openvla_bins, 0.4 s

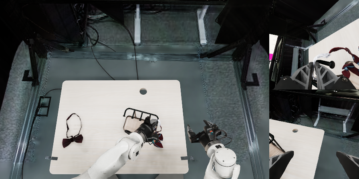R 305 175 1059, -21 -49 85, 96 -26 9, 82. L 110 164 1133, 57 -36 73, -5 88 47, 3. Camera 1312, 0 -41 -91

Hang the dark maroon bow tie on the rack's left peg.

128 128 128 128 128 128 255 124 131 136 129 129 130 87
